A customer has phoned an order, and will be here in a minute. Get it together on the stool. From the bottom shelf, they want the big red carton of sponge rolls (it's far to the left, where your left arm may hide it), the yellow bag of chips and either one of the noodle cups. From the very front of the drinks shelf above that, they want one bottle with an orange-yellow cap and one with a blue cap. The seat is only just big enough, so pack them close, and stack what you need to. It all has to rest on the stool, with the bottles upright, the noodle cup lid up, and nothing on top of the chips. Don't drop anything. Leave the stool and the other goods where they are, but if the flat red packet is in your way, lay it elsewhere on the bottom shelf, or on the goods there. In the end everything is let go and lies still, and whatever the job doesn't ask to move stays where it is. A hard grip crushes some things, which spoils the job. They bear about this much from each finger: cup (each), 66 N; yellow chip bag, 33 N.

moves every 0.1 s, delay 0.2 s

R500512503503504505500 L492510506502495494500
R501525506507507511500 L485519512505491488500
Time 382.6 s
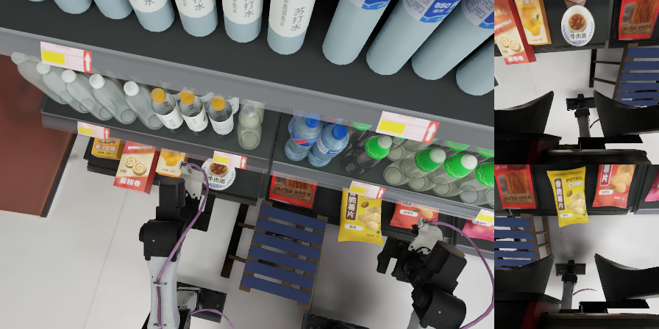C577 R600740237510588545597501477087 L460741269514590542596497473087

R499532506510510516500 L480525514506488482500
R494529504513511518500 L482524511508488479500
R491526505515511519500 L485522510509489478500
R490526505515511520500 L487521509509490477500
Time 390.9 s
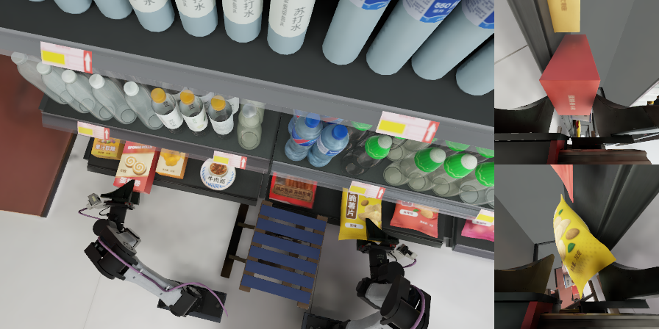C577 R605808265511526596497596474087 L396806303513502599501400502071

L499497500501500500480
L499497500501500501480
L499481500
L499465500502500501490
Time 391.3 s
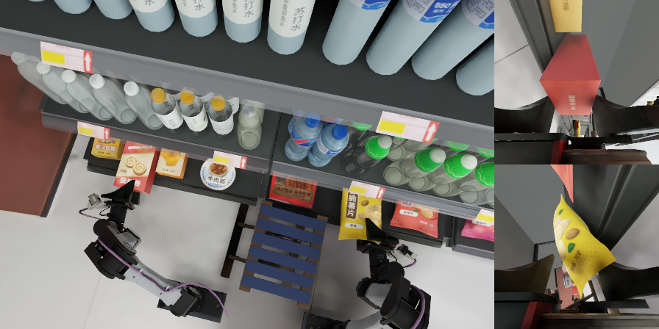C577 R605808265511526596497596474087 L396807303513502599500400502070

L500450500
L500438499505500502490
L501432499506500504490
L502434497505500503490
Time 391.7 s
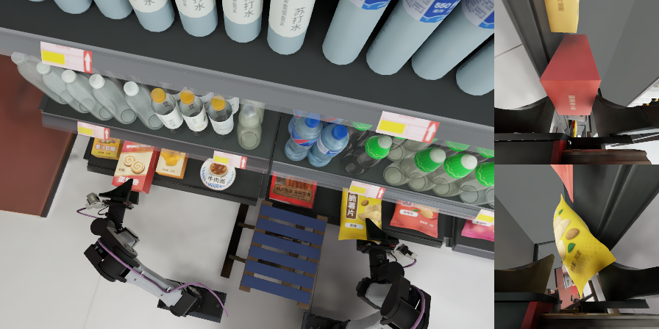C577 R605808265511526596497596474087 L396801303513503599497400503070

L504453496503500502490
L504470496503500502490
L504484496
L504489496
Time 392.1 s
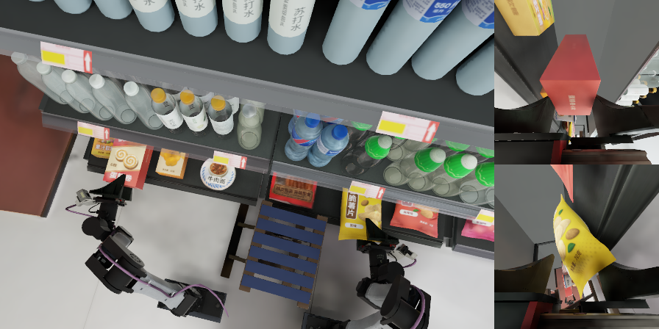C577 R605808265511526596497596474087 L395786304513499599500400499070

L504489496
L504489496
L502488497
L501489499
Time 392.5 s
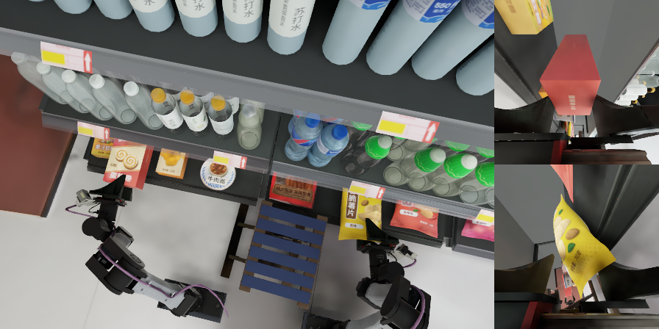C577 R605808265511526596497596474087 L396785303513499599498400499070

L500493499
hold
hold
hold
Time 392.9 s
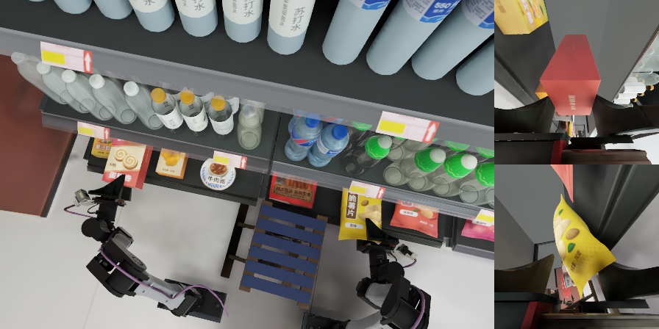C577 R605808265511526596497596474087 L396782303513498599500400498070

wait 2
L513495496500504500490
L527488493499508500490
L538482490500512501490
L535481493501512502490
L537484493501513502490
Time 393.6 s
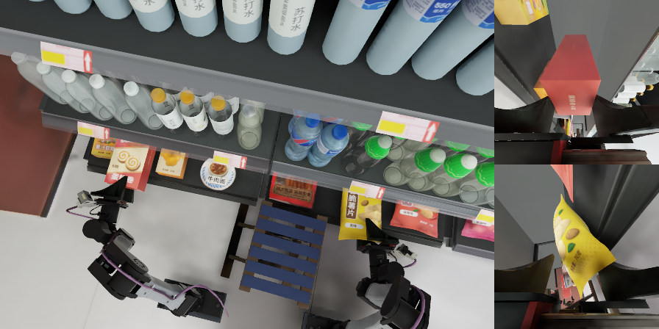C577 R605808265511526596497596474087 L401780301517499599498400500070

L539488491500513501490
L544488489499514501490
L537489491500512501490
L536489490501512502490
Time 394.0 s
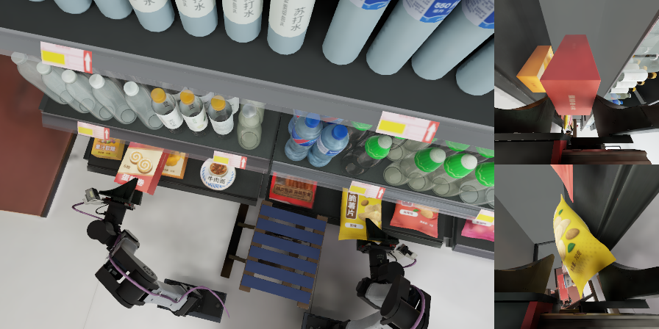C577 R605808265511526596497596474087 L411775298527499596499400499070

L537490489500512502490
L543490487499514501490
L536491490501512502490
L536492489501513503490
